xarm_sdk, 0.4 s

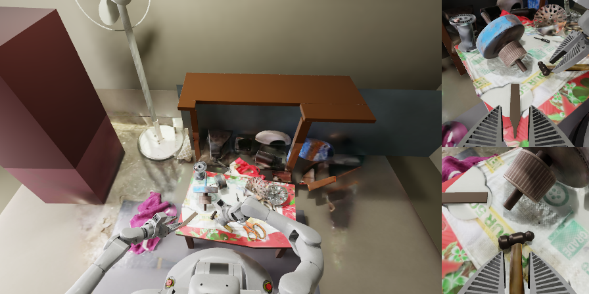R 506 20 28, 30 34 -89, 74 -68 -1, 36. L 448 241 98, 55 -50 -67, -67 -75 0, 41. Camera -87 -20 1337, 66 3 -75, 4 -100 0
right.set_servo_cartesian([506.2, 20.5, 28.3, -179.6, -26.8, 47.2])
right.set_gripper_position(257)
left.set_servo_cartesian([447.6, 240.7, 97.6, 179.7, -48.3, -41.6])
left.set_gripper_position(289)

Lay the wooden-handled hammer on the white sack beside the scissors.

right.set_servo_cartesian([509.6, 21.0, 30.1, -179.7, -27.0, 47.2])
right.set_gripper_position(270)
left.set_servo_cartesian([447.7, 240.8, 97.7, 179.8, -48.2, -41.8])
left.set_gripper_position(300)
